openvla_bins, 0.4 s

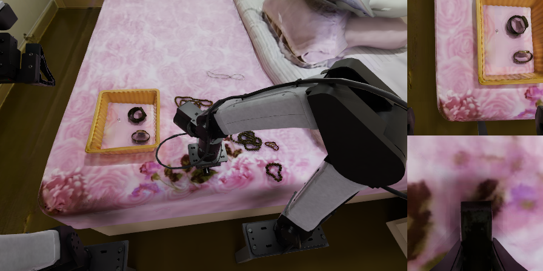R 5 89 622, -8 49 87, 98 -12 15, 21. L -337 -100 365, -11 17 98, 99 -7 12, 98. Camera 569, 7 -60 -80

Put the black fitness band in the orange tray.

93 87 97 135 116 132 44 128 128 128 128 128 128 255
